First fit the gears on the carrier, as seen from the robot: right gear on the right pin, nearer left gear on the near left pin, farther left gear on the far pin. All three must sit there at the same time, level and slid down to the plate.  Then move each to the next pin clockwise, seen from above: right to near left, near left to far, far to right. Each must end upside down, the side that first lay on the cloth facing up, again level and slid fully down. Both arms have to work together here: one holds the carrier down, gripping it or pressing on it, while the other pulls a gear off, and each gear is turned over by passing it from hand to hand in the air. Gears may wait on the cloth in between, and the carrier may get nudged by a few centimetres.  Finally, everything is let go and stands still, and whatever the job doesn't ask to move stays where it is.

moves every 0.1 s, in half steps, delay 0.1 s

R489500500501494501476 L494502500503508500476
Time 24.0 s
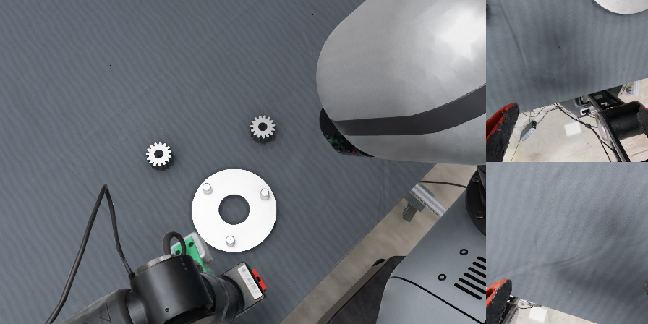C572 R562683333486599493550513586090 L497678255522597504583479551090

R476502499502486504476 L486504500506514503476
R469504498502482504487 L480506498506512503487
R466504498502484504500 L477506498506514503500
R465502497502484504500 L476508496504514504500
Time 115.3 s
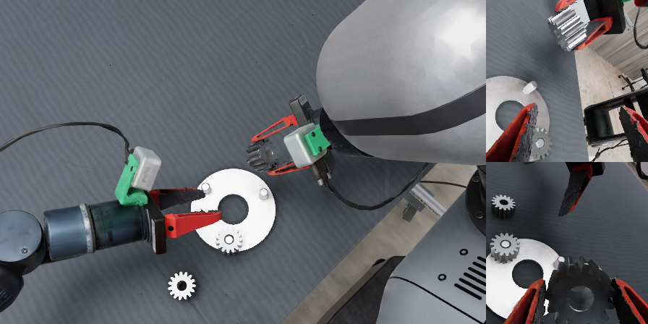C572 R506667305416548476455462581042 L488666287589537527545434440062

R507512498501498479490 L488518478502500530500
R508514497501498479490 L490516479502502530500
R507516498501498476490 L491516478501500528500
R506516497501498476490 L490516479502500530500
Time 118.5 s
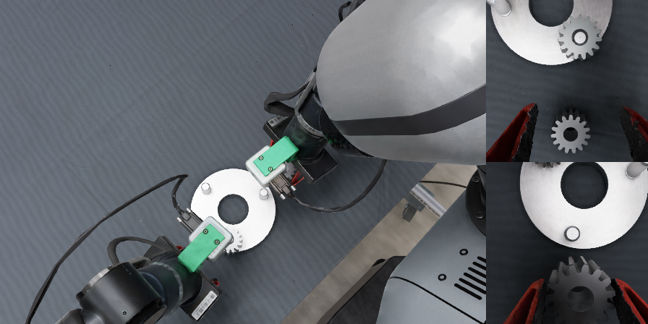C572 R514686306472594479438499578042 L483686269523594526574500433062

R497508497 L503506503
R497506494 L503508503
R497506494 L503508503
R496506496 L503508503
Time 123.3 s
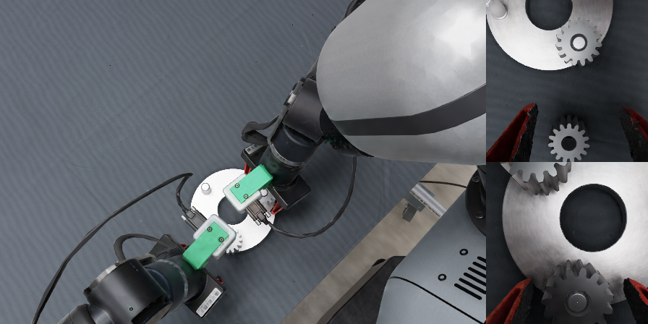C572 R507697299473594478438500578061 L485688270523594526575500434062

hold
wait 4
R504472504
R509446508
R503438511500500503460
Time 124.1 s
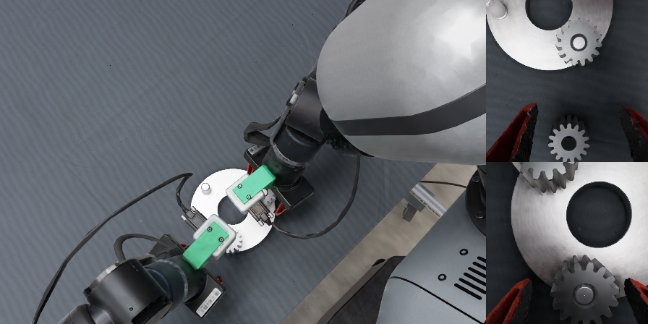C572 R508694298474594478437501578062 L485688270523594526575500434062

R505446513501500501460
R504470507500500500460
R499490504501500501472
R500500503500500500487
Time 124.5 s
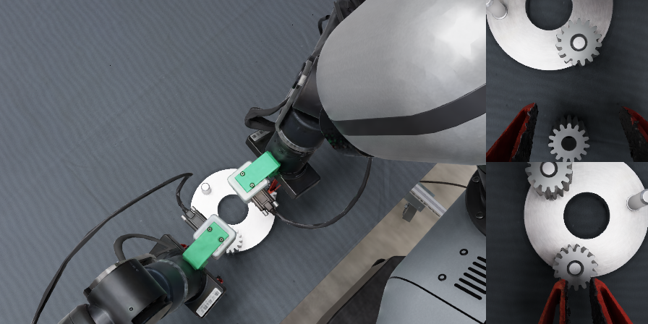C572 R508685300473594478437500578007 L485688270523594526575500434062

hold
hold
R500502500497500500500
R494506497493498502500
R489510495486494506500
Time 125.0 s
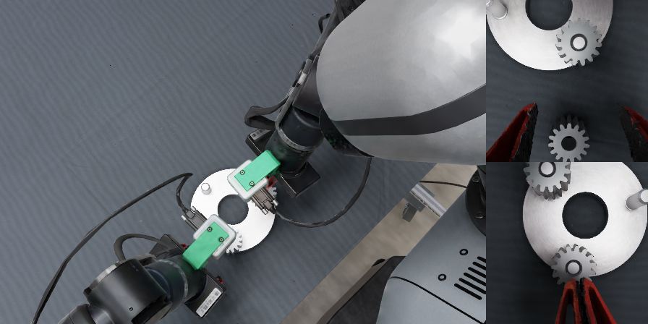C572 R508685300472593477437500577000 L485688270523594526575500434062

R484516496480494509500
R482518502478494512500
R478518506476494516500
R473516513475496520500
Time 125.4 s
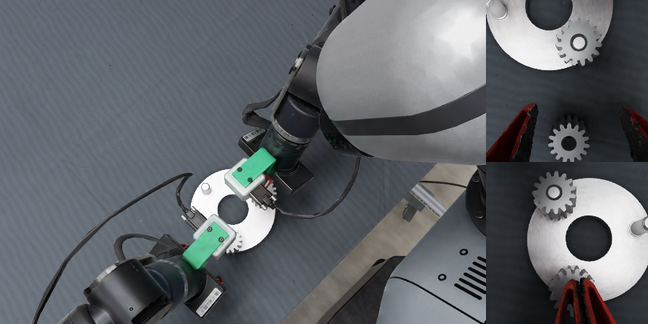C572 R505687298468588464432505573000 L485688270523594526575500434062

R474514522477498522500
R475512532481500523500
R477508536484502523500
R481506534488504522500
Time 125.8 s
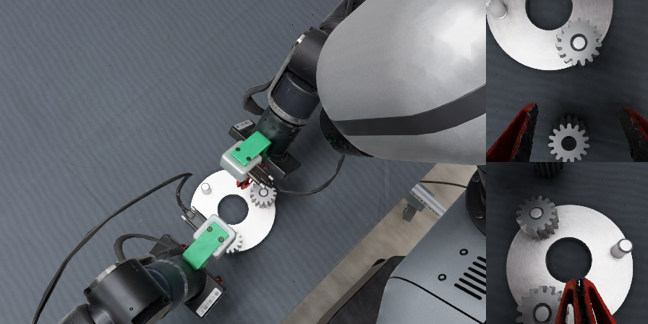C572 R498688301454572448427503568000 L485688270523594526575500434062

R487504531493504516500
R495504520496502510500
R497502511
R499502504
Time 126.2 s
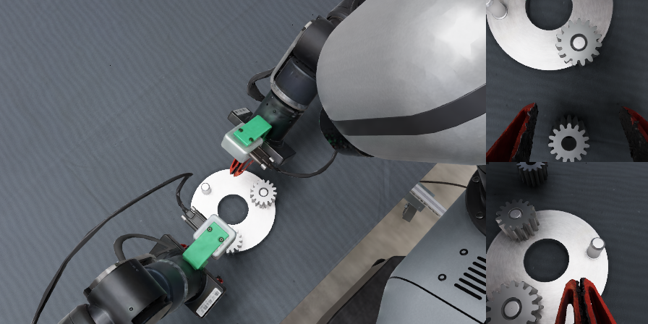C572 R496688306447564445428499569000 L485688270523594526575500434062

hold
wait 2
R500506500 L506504508
R504514498 L513510515
R507518498 L519512521
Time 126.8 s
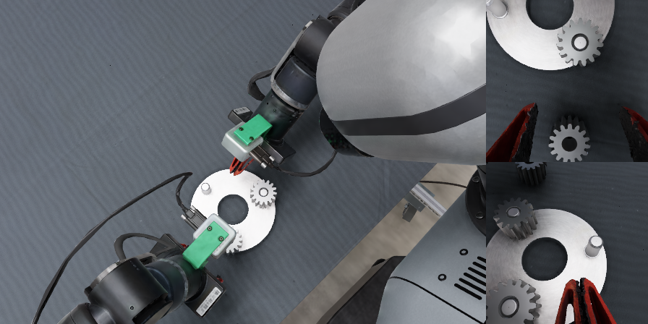C572 R496689306446564445428499569000 L485689270523594526575500434062

R507516501 L522512521
R506516503 L522512521
R506516503 L520512519
R504512501 L516508515
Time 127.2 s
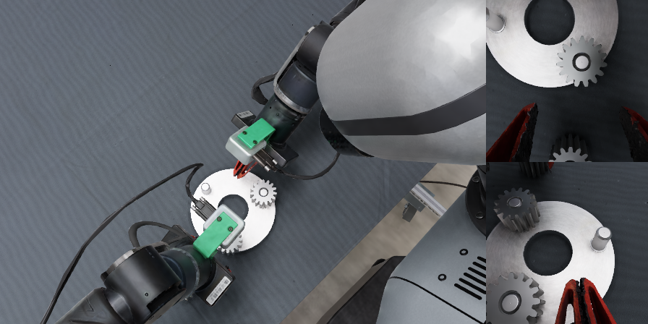C572 R497692306447564444428500569000 L488691274523594526575500434062

R503510500 L514506514
R500510500 L513508512
R500512500 L514508514
R500510500 L513508512
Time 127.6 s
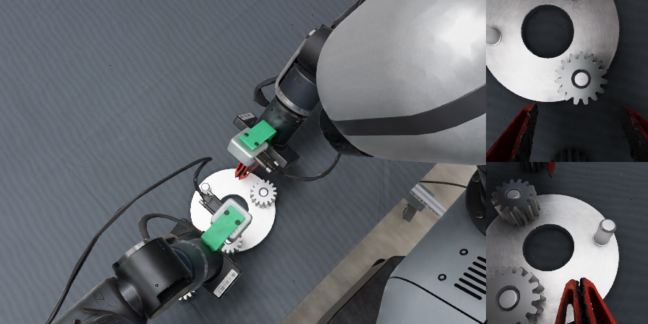C572 R498694306447564445428500569000 L490692276523594526575500434062

R501510499 L513506512
R500510497 L512506511
R499508499 L512506511
R499504499 L507504507
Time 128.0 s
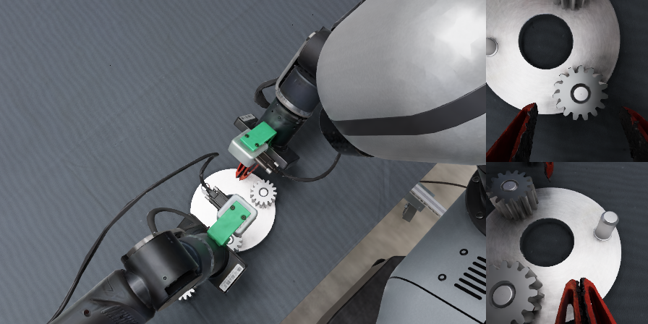C572 R498696306446564445428500570000 L492694278523594526575500434062

R500504500 L507504507
R500506497 L504506507
R500508497 L506506506
R500506497 L506506506
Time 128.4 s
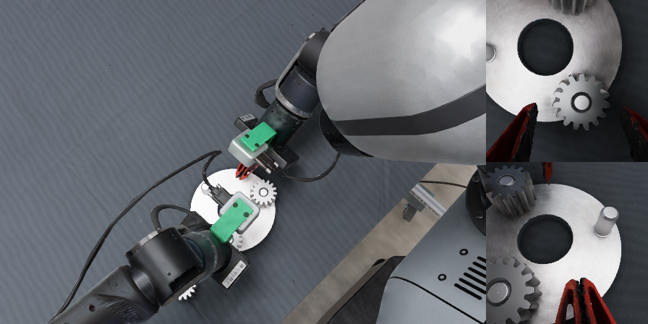C572 R498697307446564445428500570000 L493695279523594526575500434062

R500504497 L506504506
R499504499 L506504506
R497504497 L506504506
R498504496 L504506504
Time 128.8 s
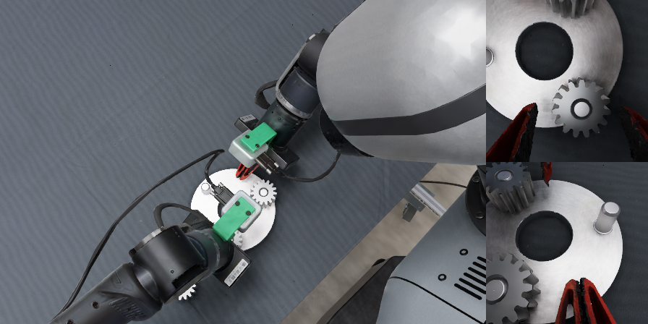C572 R498698307446564445428499570000 L493696280523594526575500434062

R500504494 L503506503
R500506497 L503506503
R500508497 L504506504
R501508499 L506506506
